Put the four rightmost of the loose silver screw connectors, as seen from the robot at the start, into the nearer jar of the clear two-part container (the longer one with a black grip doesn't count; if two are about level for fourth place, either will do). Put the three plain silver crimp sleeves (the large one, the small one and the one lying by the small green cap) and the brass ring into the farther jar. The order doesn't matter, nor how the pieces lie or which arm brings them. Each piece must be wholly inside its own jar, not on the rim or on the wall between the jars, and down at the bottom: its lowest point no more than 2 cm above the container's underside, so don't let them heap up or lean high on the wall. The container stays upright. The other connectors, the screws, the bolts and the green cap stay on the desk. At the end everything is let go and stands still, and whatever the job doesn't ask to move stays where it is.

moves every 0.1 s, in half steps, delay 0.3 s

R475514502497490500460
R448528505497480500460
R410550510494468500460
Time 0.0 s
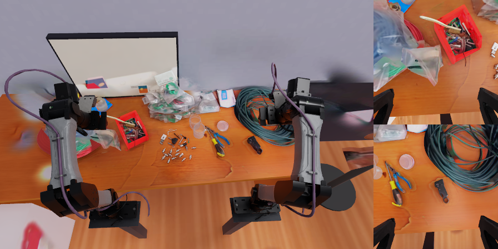C555 R589668372498588548600499506090 L411672367499590544600500504090

R388556514496462502472
R374560518497456500482
R367562523498454499495
R362568529498450496500
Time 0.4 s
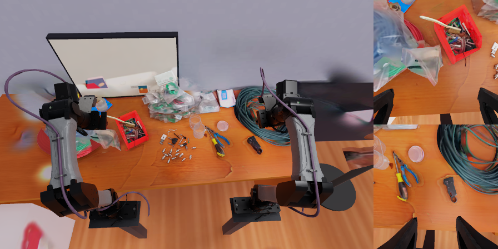C555 R576677372490591540597500523027 L411672367499590544600500504090

R359574532498448493500
R361578533499446489500
R362578532503444487500
R365580532505442485500
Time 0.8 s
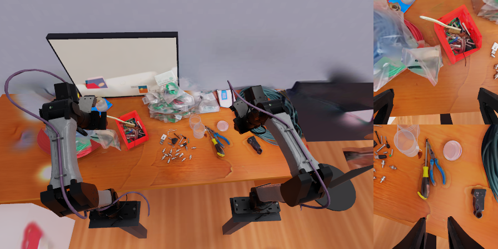C555 R553689373481593531586501551023 L411672367499590544600500504090

R367582528507440485500
R384574527507440485500
R394562528512440486500
R414540529513444490500
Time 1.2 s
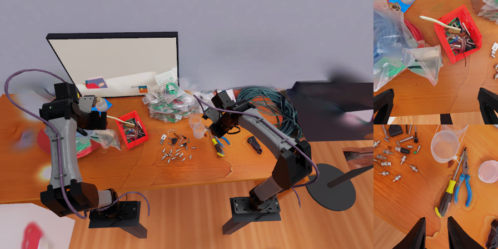C555 R534702374480596522569498572023 L411672367499590544600500504090

R427530527513446490500
R448518524511454491500
R463512518509458489500
R477502512507472492500
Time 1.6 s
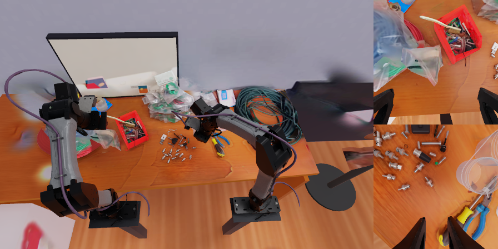C555 R518715376483597516542493591023 L411672367499590544600500504090

R485496508505482497500
R488494505504488498500
R490494505501492498500
R490494505
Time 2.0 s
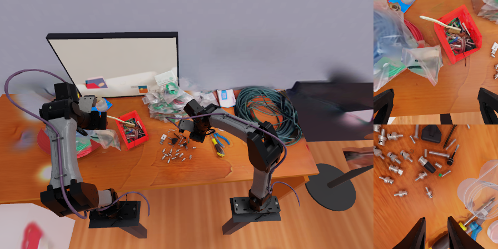C555 R514718378484597516527489596023 L411672367499590544600500504090

R492496503
R494500500
R498502496
hold
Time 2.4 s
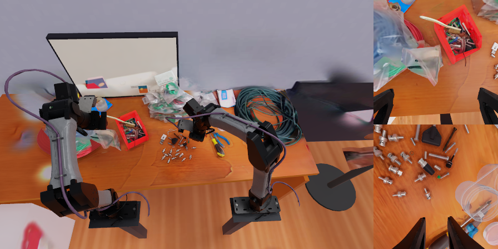C555 R513717378483597516525488596023 L411672367499590544600500504090

hold
hold
hold
hold
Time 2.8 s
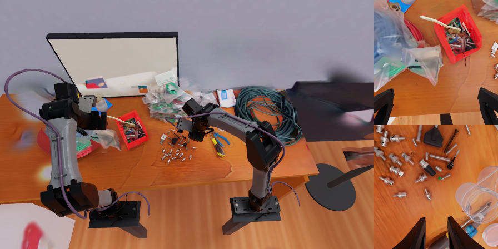C555 R513717378484597516524488596023 L411672367499590544600500504090

R509526502497492495500
R517550502493482486500
R515580497489468480500
R511596496487460478500
R505590494486454480500
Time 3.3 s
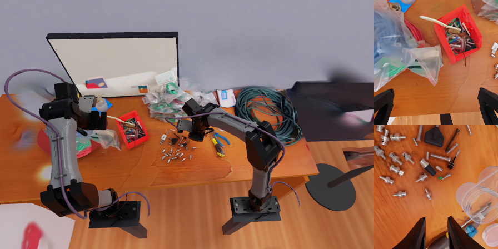C555 R513719378486598514520489597023 L411672367499590544600500504090

R503576497487450481500
R500550500489454485500
R499530502489458488500
R500514497491472492500
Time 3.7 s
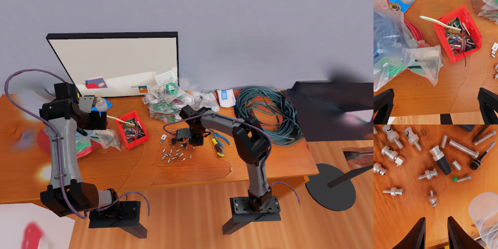C555 R515734377496600503499497600023 L411672367499590544600500504090

R505506491494482495500
R509504487494490495500
R510504488495494496500
R509502489495498496500
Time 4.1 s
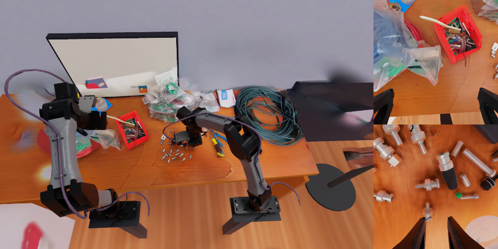C555 R513738379499600501483499599023 L411672367499590544600500504090

R508504491
R508504491
R505502494
R504502495
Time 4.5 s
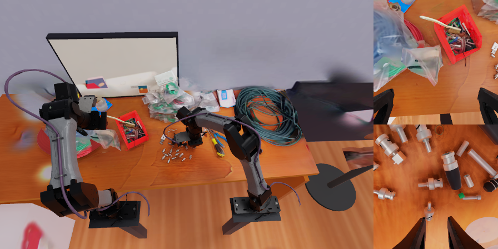C555 R514738378500600500481500598023 L411672367499590544600500504090

R504502495
R503502497
hold
R501502498
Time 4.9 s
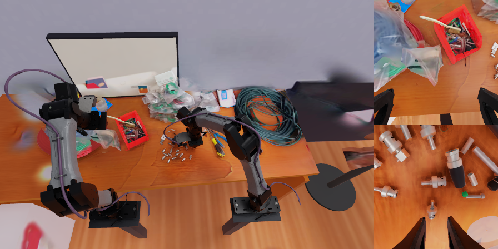C555 R514738377501600499481501598023 L411672367499590544600500504090

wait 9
R501512496500506500500
R502520494500510500500
R501524496500514500500
R496520499503516503500
R492516503505514504500
R490516505505510504500
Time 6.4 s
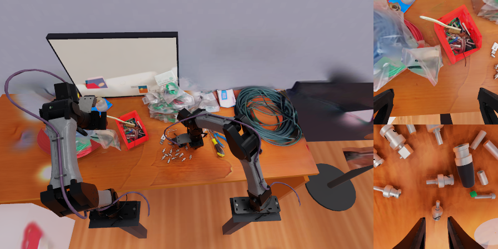C555 R515740376502600497483503598023 L411672367499590544600500504090

R489514509505506504500
R489512509505504504500
R492512506
R492510506
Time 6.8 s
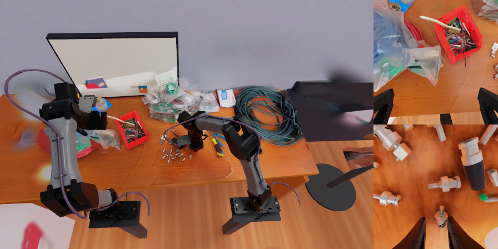C555 R516743375502600497488503599023 L411672367499590544600500504090

R493510505
R495510503
R495510503
R495510503
R495510503
R495510503
R495510503
R495508503
R495502503502504501477
R495496503502502501477
R496496502499502502489
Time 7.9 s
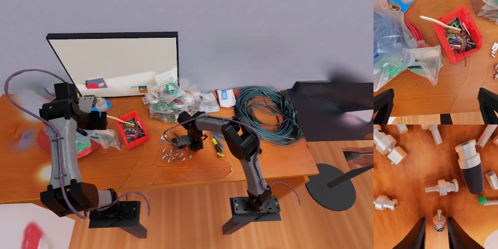C555 R515743375502600498488503599023 L411672367499590544600500504090

R496496502499502502489
R496496502499502502489
R496496502
R495496503
R493496505
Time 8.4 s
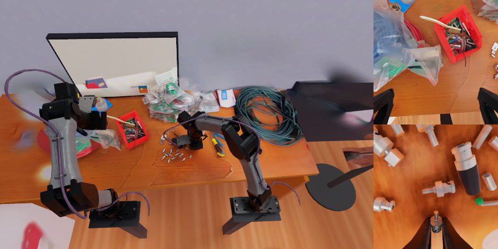C555 R515743376501600498488502599011 L411672367499590544600500504090

R493496505
R493496505
R495496503
R496496502
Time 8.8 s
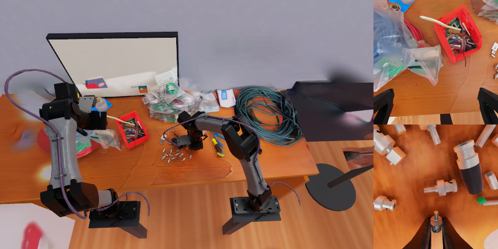C555 R515743376502600498489503599011 L411672367499590544600500504090

R497498503
hold
hold
hold
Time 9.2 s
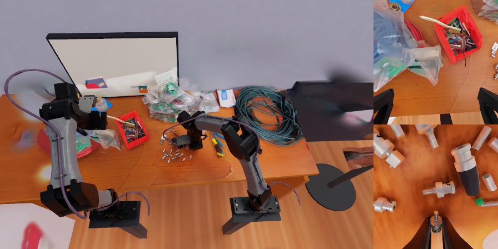C555 R515743376501600497489503599011 L411672367499590544600500504090

hold
R500466503503504500490
R500434500503506500490
R502386504502518501490
R506348505502526501490
R518338534503538500490
R534348556500546500490
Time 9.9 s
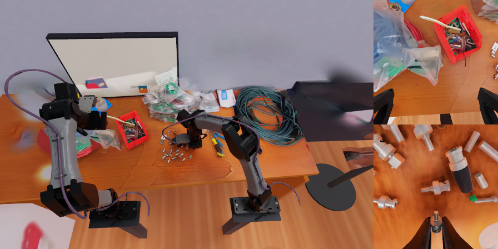C555 R514738377501600497492503600011 L411672367499590544600500504090

R554410575497552497490
R566474580491556492490
R558540555482554487490
R541562538484550488490
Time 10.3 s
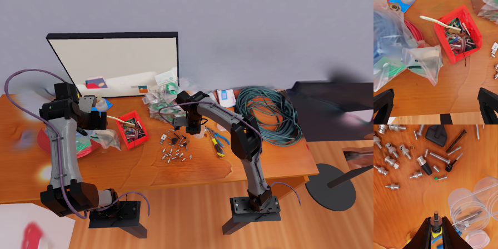C555 R512711389494600506512495599011 L411672367499590544600500504090

R524558515488544492490
R510546506495538496490
R503544503501526498490
R503556500501518498490
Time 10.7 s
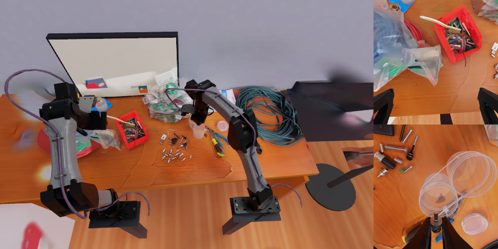C555 R521719398500600498538502592011 L411672367499590544600500504090

R502558501501510498490
R499552507504506501490
R499544510
R500540506
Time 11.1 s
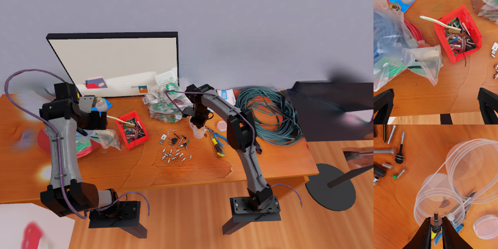C555 R521727397501600496548503588011 L411672367499590544600500504090

R500526506
R500518506
R503514503
R504512498
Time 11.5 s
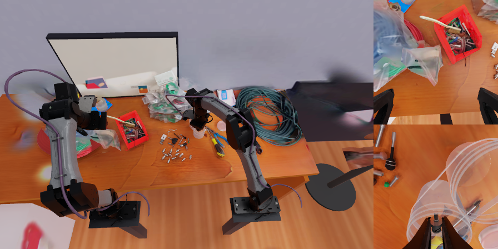C555 R521732398500600498549502587011 L411672367499590544600500504090

R505514497
R507512495
R505512497
R504506498
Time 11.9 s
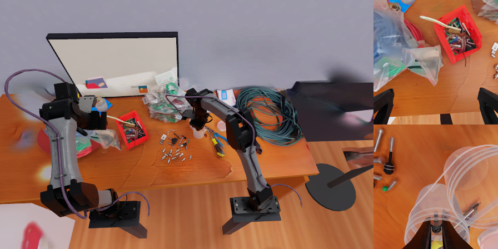C555 R520732399499600499549501587011 L411672367499590544600500504090

hold
hold
hold
hold
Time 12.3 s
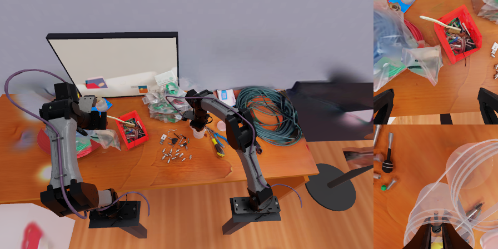C555 R521733398500600498549502587011 L411672367499590544600500504090

hold
R503502500500500497514
R503500500500500497505
R503500500
R500500500500500500495
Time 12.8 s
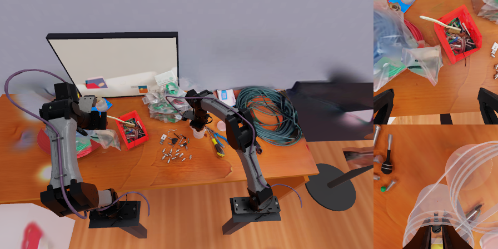C555 R521733398499600499549502587012 L411672367499590544600500504090

hold
hold
hold
R500472500
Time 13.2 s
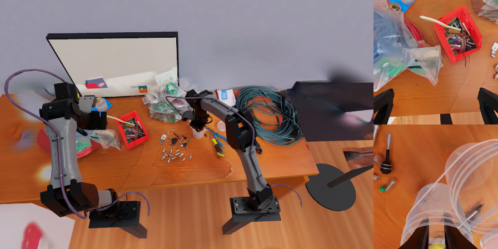C555 R521733398500600498549502587015 L411672367499590544600500504090

R500444500
R491402492502514501500
R483372483503528503500
R457398437502546501507
